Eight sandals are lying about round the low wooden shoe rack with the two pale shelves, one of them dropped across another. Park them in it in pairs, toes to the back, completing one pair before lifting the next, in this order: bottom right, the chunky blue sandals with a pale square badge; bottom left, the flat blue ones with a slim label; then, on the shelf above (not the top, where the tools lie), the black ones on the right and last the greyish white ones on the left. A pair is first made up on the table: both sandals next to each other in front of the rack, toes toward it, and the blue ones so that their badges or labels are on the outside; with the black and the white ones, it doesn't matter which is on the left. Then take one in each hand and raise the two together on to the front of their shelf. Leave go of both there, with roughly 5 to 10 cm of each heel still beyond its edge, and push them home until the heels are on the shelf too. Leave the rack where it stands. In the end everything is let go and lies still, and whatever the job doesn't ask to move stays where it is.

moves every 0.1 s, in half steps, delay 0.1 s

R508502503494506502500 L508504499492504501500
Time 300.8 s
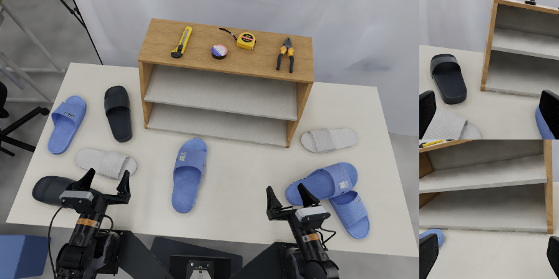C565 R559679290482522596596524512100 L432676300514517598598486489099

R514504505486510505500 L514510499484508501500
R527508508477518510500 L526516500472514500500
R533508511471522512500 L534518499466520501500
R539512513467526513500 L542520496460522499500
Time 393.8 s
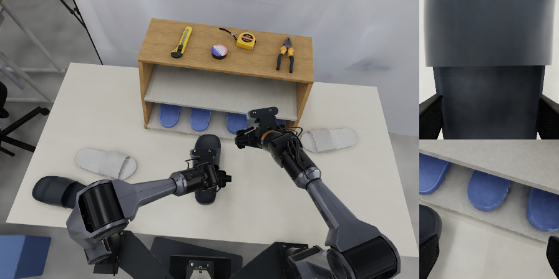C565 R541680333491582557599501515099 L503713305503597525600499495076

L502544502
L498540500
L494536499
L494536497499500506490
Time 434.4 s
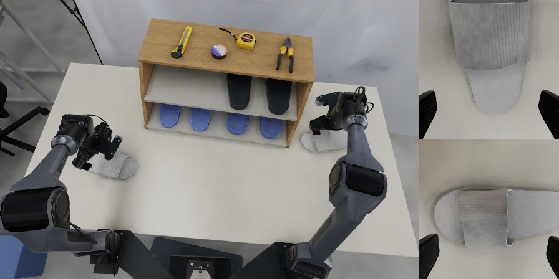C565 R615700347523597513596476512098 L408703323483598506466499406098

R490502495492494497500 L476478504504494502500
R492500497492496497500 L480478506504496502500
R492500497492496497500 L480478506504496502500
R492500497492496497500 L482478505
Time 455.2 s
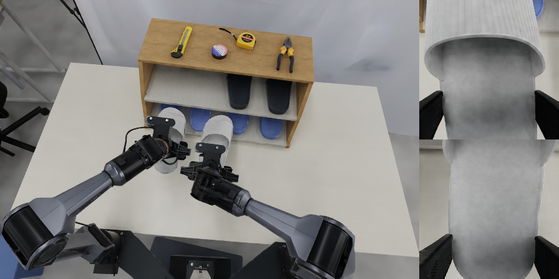C565 R506688305508589544599499483072 L472686324506590544599501485083

R500494500
hold
hold
hold
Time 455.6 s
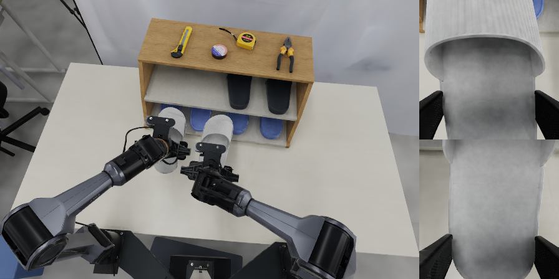C565 R506687305508589545599500483072 L472686324506590544599501485083

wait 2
R492500525500498502490 L494498525
R486498549 L486496549500502500490
R478500572500496504490 L480498570
R475506582500496504490 L480506578496506498490
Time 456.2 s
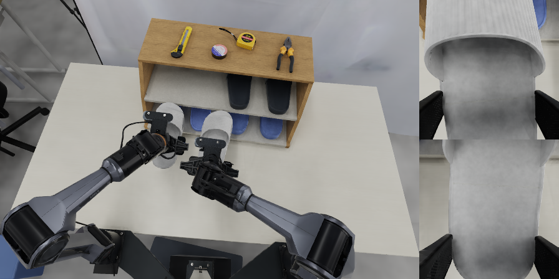C565 R505686310506589545599502483072 L470684329506589545599501485083

R472508579501496506490 L484508574496506498490
R471506581501496510490 L486508577498506498490
R471504581501498512490 L487510579
R471504581501498514490 L487510581
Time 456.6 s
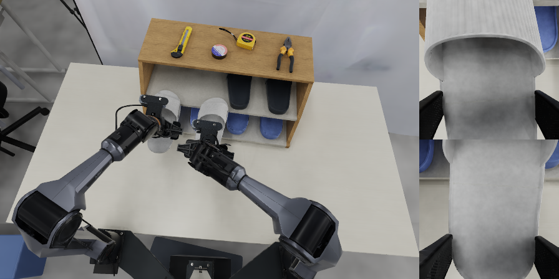C565 R502685323503589545598505484072 L466684342507589544598501483083

R473504585503498514490 L489510583
R473504587501496512490 L491510585
R475504584501496512490 L491512579
R481508586499496508490 L493518579492500501490
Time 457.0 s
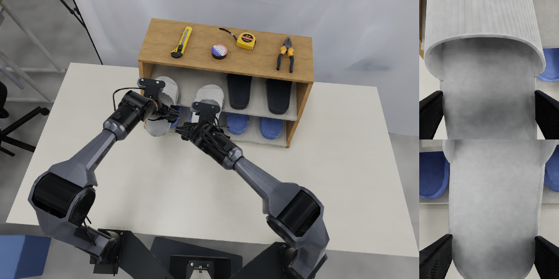C565 R498684337496589546598513484072 L463683356508589546598501482083

R489514585496498504490 L497522579490500501490
R494516567 L499524562490500501490
R501520558494498501490 L505526554490500499490
R503522554 L506526550492500499490
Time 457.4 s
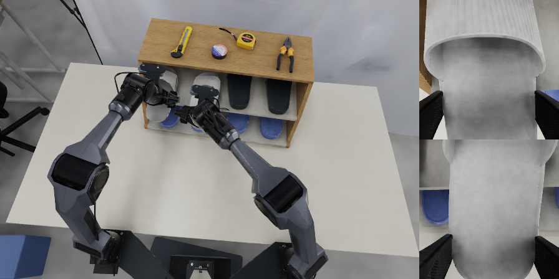C565 R496684351493589545597516484072 L462684370507590544598502482083

R502524542 L507528538492500499490
R500528528 L506532524494500499490
R497524512 L505528508494500499490
R494518504 L504522502
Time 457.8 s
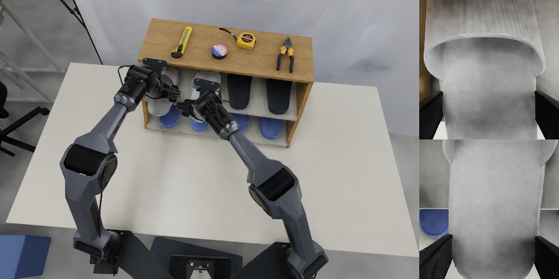C565 R497687356493589544597516484072 L463687375506590542598502482083

R494512504 L506514499
R494510502 L506512499
R494510502500498500517 L504512500496500498517
R494510502500498500517 L504512500498500498517
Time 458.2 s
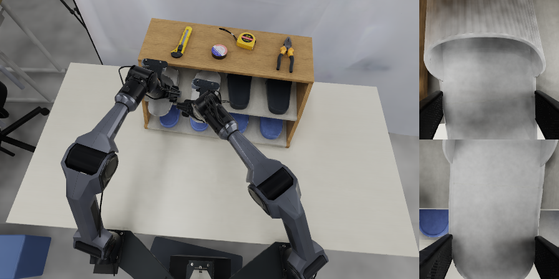C565 R497687356493590544598516484073 L463688376507591541598501482084

R496508502500498500515 L502508500498500498514
R496508502 L500506498
R496506502 L500506500
R498504502 L500506500
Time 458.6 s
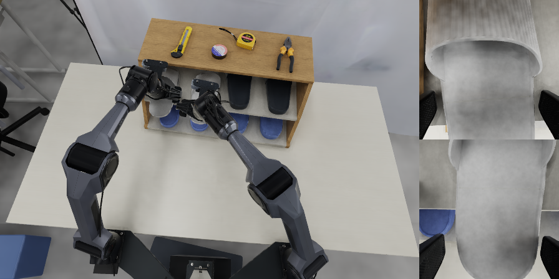C565 R497688357493590544598516485087 L463688376508591541598500482098

L500504500
R498502482502496496500 L496502474498500500500
R499500464503492494500 L492500451496500500500
R497502446505486490500 L490502425494498501500
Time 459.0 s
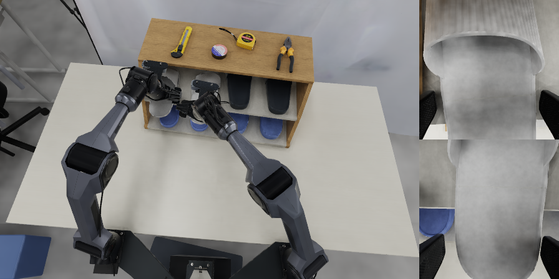C565 R497690356493590543598515486088 L463689374507591540598500482098

R497498438509484487500 L487502413492496503500
R497496442509484487500 L491502418494496502500
R498496448509486489500 L494494430498498500500
R500496458509490491500 L495490442500498500500
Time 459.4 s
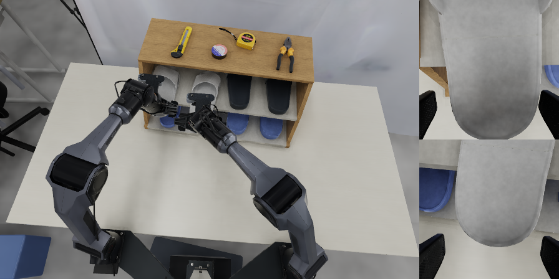C565 R496691345495589545600507497088 L460691359506594534599500484098

R503498464507492491500 L496490450
R501496470507494493500 L497492460
R502496478506496496500 L498492472
R502494480504496496460 L498492478502500500460
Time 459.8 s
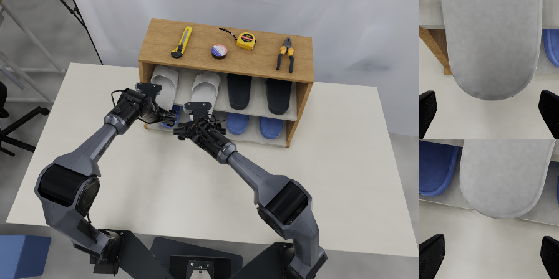C565 R496692341496588547600504501088 L459691352506594533599500484098

R502496482504498496460 L500490482502500500460
R502496482504498496460 L500492482502500500460
R503496484504498498474 L500492480502498500463
R503496484504496498486 L500494480502498500476
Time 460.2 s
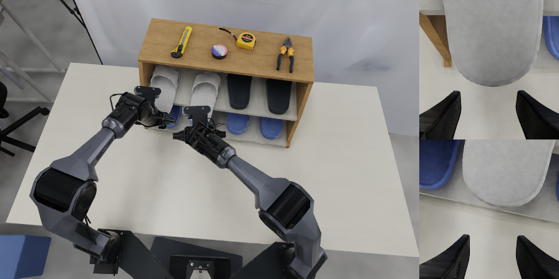C565 R496692338497588548600502503037 L459692349505595532599500485044

R503496484 L500492482502498500491
R503494486 L499492486
R503494490 L499490492
R503494494 L500490496
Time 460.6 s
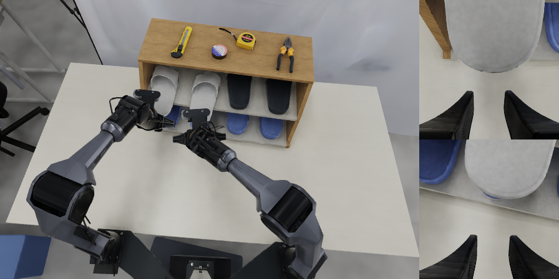C565 R496693337497587549600501505029 L459692346505595531599499486028

R504492496 L502490500
R504492496 L502490500
R504492496 L502490500
R502494496 L502490500
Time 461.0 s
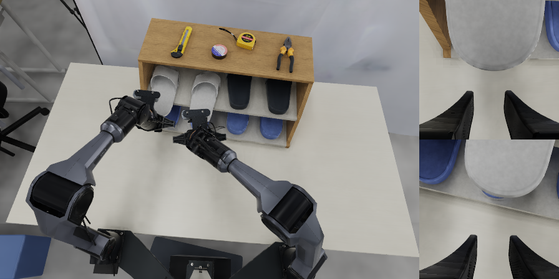C565 R496693336497587549600501505029 L458692346505595531599499486028

R502496498 L502492500
L500494500
hold
hold
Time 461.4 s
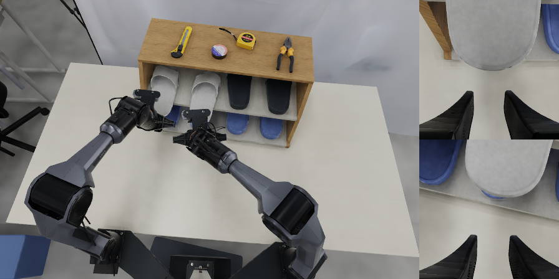C565 R496692336496587550600501505029 L459691346505594533599500486028

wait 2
R508500521 L505500518
R514500543500500498500 L511500535502502500500
R518500567 L513500555
R517504579 L511504561
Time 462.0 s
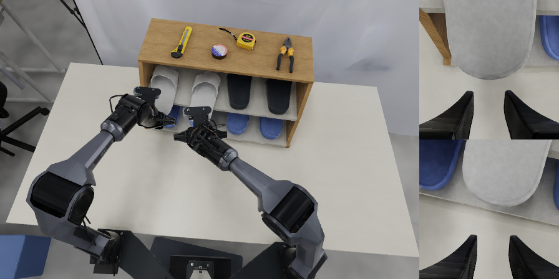C565 R497690341496586551600501505029 L460689351506593535599499485028

R517508581 L507508564
R514508577 L505508560
R510508551 L501510540
R510508543 L501508532
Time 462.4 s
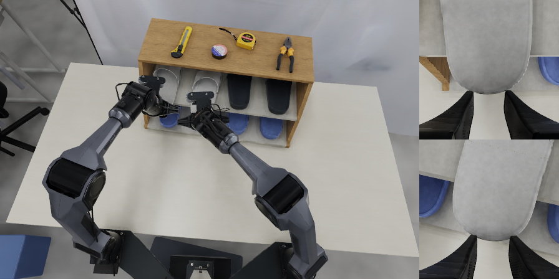C565 R499690352497586551600501505029 L462689360506593536599500485028

R507506540 L500506528
R505506534 L500506522
R506504530 L500506520
R506504528 L500508518
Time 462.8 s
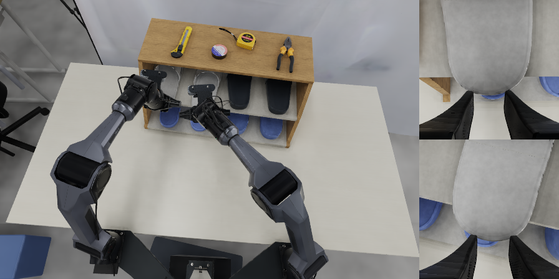C565 R500690358497586551600501505029 L463688365505593536599500485028

R506504522 L499508514
R506506522 L499510512
R506508522 L499512512
R506508522 L499512512
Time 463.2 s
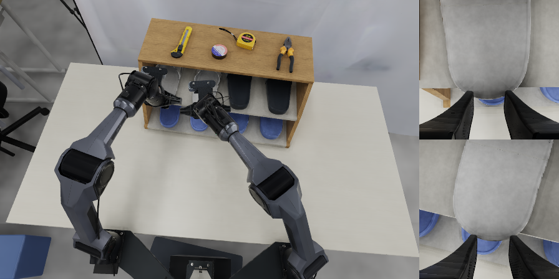C565 R500690361497586550600500505029 L463688367505593536599500485028

R506508522 L497514514
R506508522 L497514512
R506508522 L497514512
R505508516 L499514508
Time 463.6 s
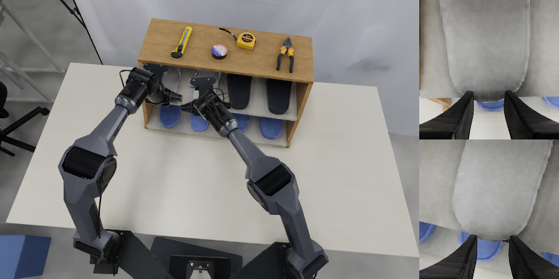C565 R501690364497586550600500505029 L464688370506593536599500485028

R503508510 L496516502
R502508506 L496516500
R502508506 L496516498
R502508506 L496516498
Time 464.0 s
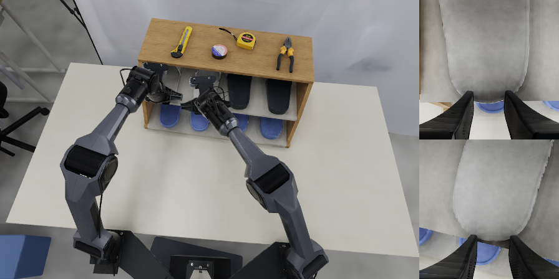C565 R501690365497586550600500505029 L464688371506593536599500485028

R502508506 L496516498
R502508504 L496514498
R502506502 L496514498
R502506500 L498514498
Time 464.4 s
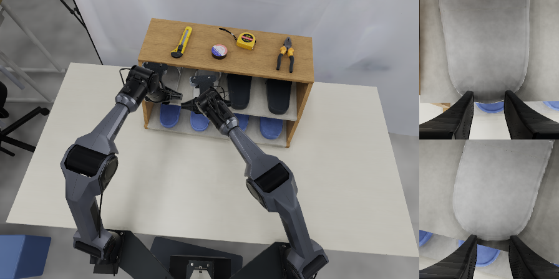C565 R501690365497587550600501505029 L464688371506593535599499484028

R500506500 L498512498
R500506500 L498512498
R502506500 L498512498
R502506500 L498510498
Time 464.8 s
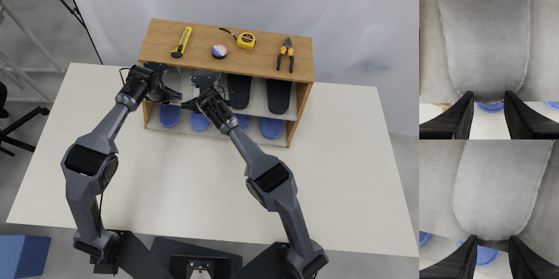C565 R501690366497587550600501505029 L464688371506593535599499484028

R500506498 L498510498
R500504498 L498510498
R500504500 L498510498
R500504500 L498510498
R500504498 L498510498
R500504498 L498510498
L498510498
R500504500 L498510498
L498510498
L498510498
L498510498
L498510498
R496498478 L498510498
R493494458 L498510498
R501490440 L498510498
R508486429 L498510498
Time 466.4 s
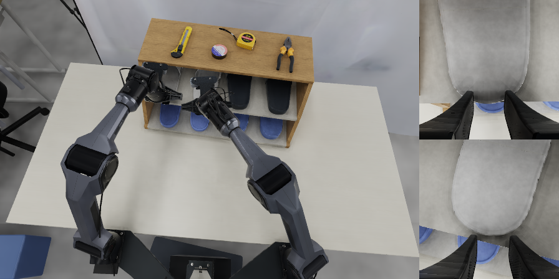C565 R502691363497587549600500505028 L464688371506593535599499485028

R529472437 L498510498
R548452454510500503500 L498510498
R540444477512500505500 L498510498
R541446485515500507500 L498510498
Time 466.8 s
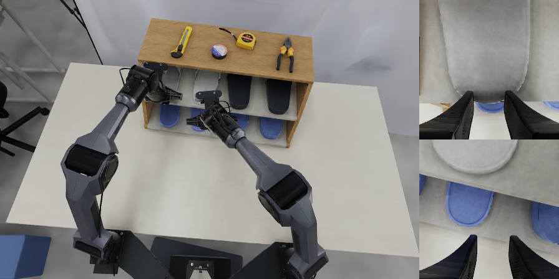C565 R508693351500590544600498505028 L464688371506593535599499485028

R543450484513500507500 L498510498
R531456489512498505500 L498498496
R514458499512498505500 L498486496
R498462504512496505500 L498478496
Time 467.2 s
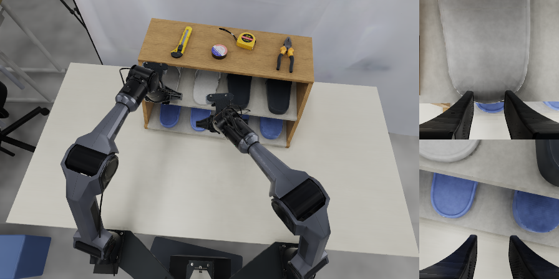C565 R514691348500589545600499503028 L464688371506594535599499485028

R495462506510496503500 L498468498
R495462506510496503500 L498470498
R497462506510496503500 L500472500
R497466506510498503500 L503472484508500497500
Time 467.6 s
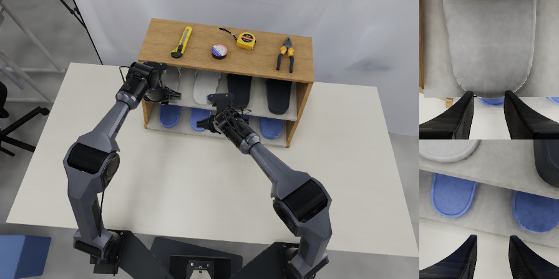C565 R515690347499589546600499504028 L463688370504595530599500485028

R497476506506498503500 L503472466508500497500
R496490504 L502472456508500497500
R496496502 L505466459510500497500
L508458477514500495500
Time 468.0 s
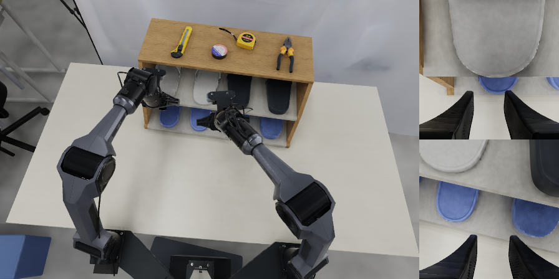C565 R514686348498587549600500505028 L461690363503596527599501486028

L509458493514500495500
L510460503514502497500
L511472507514502497500
L511480507514502497500
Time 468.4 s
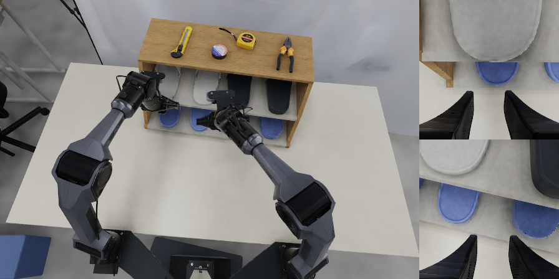C565 R514686348497587550600500505028 L461689361503596527599501486028

L511486507514500497500
L511478507514500497500
L511478507514500495500
L511478509514502495500
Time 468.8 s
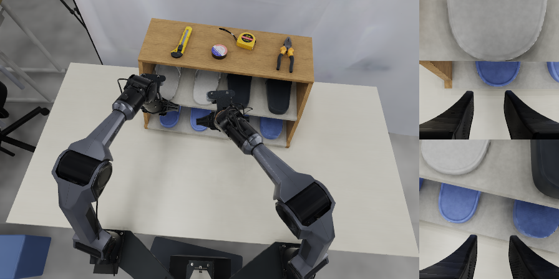C565 R514686348497587549600501505028 L461692361503596528599501486028

L511482509514502497500
L511480509514502497500
L511480509512502497500
L511476509512500495500
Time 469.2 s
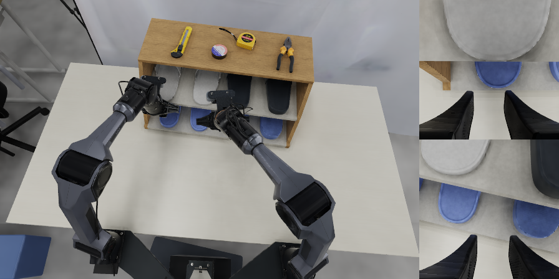C565 R514686348497587549600501505028 L461695361503596528599501485028

L511472509512500495500
L511472507512500497500
L511472507510500497500
L511472507510502497500
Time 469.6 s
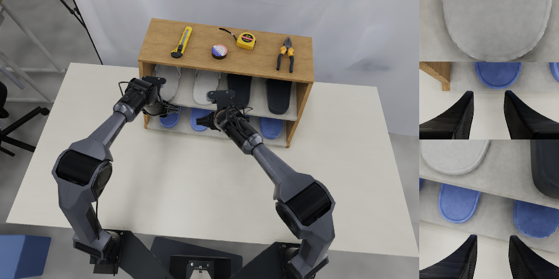C565 R514686348497587549600501505028 L461695361504596529599501486028

L509472507510502497500
L506474505510502497500
L504482504506500498500
L500492502
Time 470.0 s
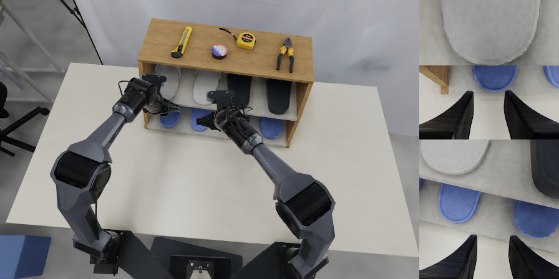C565 R514686348497587549600501505028 L462692362505594532599500485028

hold
hold
L501498506
L501494512
L502496518
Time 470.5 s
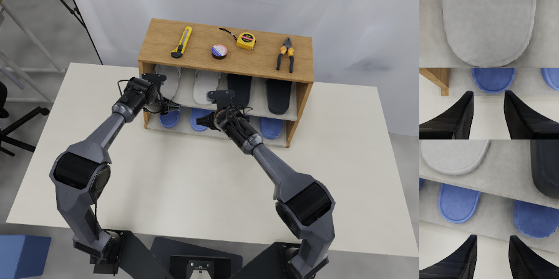C565 R514686348497587549600501505028 L462690362506594534599499485028

L500504518
L497512516
L497514516
L497516510
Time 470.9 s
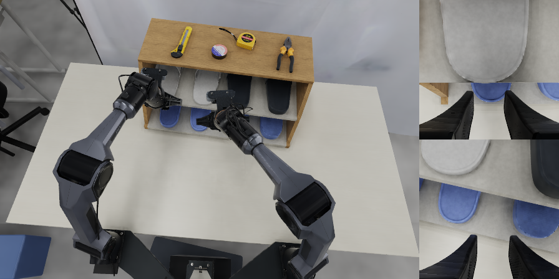C565 R514686348497587549600501505028 L464688366506593536599499485028

L497516510496500502500
L497516510
L497514510
L497514512
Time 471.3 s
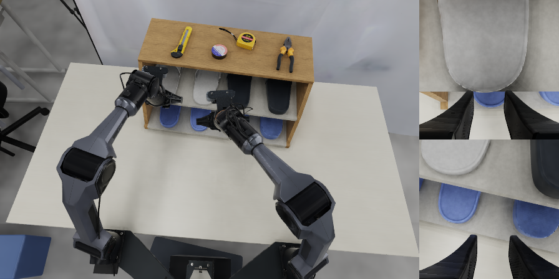C565 R514686348497587549600501505028 L464688368506593536599499486028

L497514512494500502500
L495514510494500502500
L494516504494500502500
L494516501494500502500
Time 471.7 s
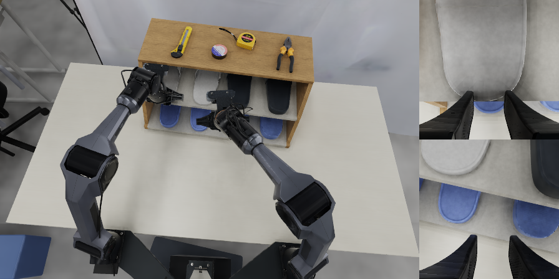C565 R514686348497587549600501505028 L465688370506593536599499486028

L494518499494500502500
L494516499494500502500
L494516499494500502500
L494516499494500502500
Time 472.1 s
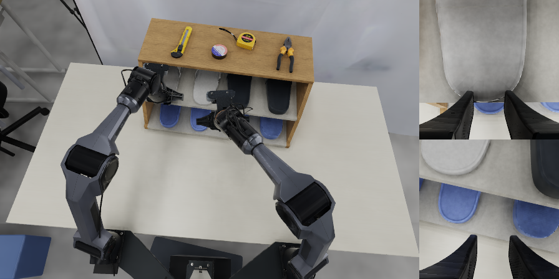C565 R514686348497587549600501505028 L465688371506593536599499486028

L494516497
L494514497
L494514497
L496514496
L496512496
L496512496
L496494494
L496478494
L494476472
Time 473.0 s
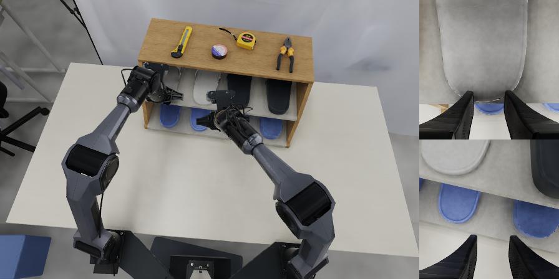C565 R514686348497587549600501505028 L464688371505593535599500485028

L494474450
R502496482 L486470429
R505492463 L481458421506502498500
R506488449500500500540 L482444433512502495540
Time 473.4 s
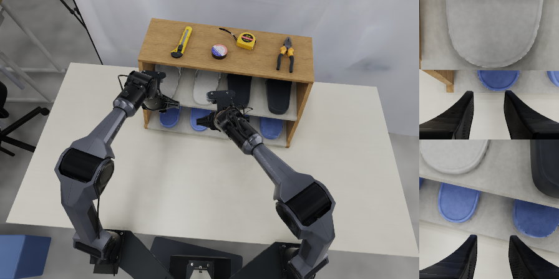C565 R514686347497587549600500505028 L460690361502596527599502486028

R502484450502500500540 L486444449516502495540
R500482458504500500540 L489450461516502495540
R501486466504500500538 L492454471515502493537
R502488478502500502525 L499458486516502495524
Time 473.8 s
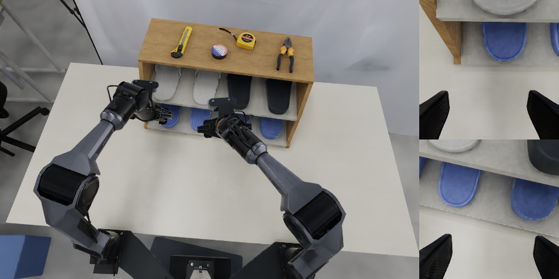C565 R515685340498587548600500505082 L456688350502596527599502486082

R500490482502500502510 L501458490516502495509
R500490482 L503460492516502495500
R498492480 L503460490516502495500
R498492480 L503460492516502495500
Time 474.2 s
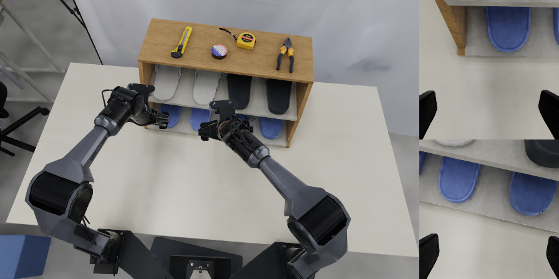C565 R516684338498587549600500504098 L454687346502596527599502486098

R498492482 L503462494516502495500
R500492482 L504462496516502495500
R500492482 L502462496516502495500
R499492486 L504462500516502495500
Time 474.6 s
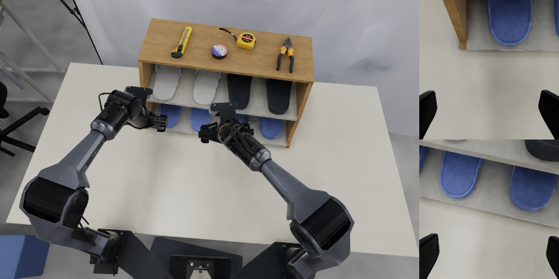C565 R516683335498588548600500504098 L452686343502596527599501486098

R497492490 L506462503514502495500
R499494494 L511464507514502495500
R499494494 L511464507514502495500
R499494494 L511464507514502495500
R499494494 L511464507514502495500
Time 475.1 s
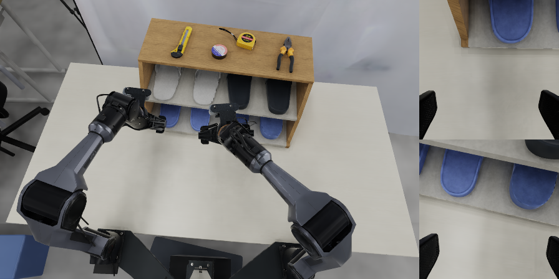C565 R516683335498587549600500504098 L452686343502596528599501486098

R500496496 L511470509512502495500
L509480507510502495500
L506488505506502498500
L504494504
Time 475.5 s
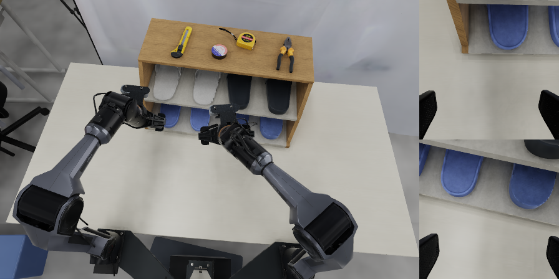C565 R516682334498587549600500505098 L452682344504594533599500486098

hold
hold
hold
hold
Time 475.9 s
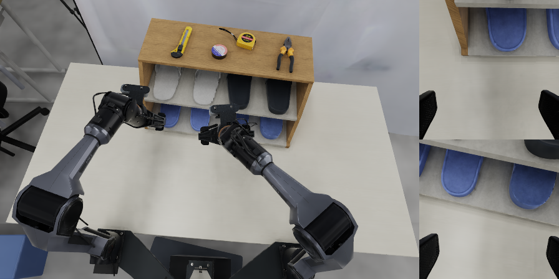C565 R516682334497587549600500505098 L453682344505594534599500486098

hold
hold
hold
hold
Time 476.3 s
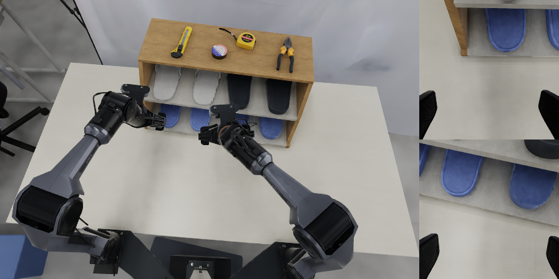C565 R516682334497587549600500505098 L453681344505594534599500486098

hold
hold
hold
hold
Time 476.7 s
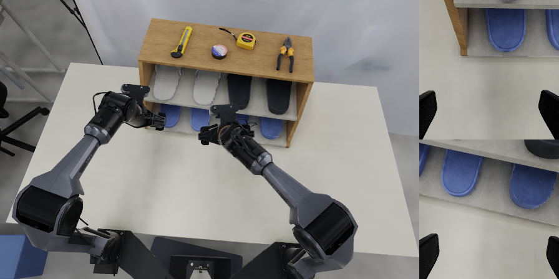C565 R516682334497587549600500505098 L453681344505594534599500486098

done
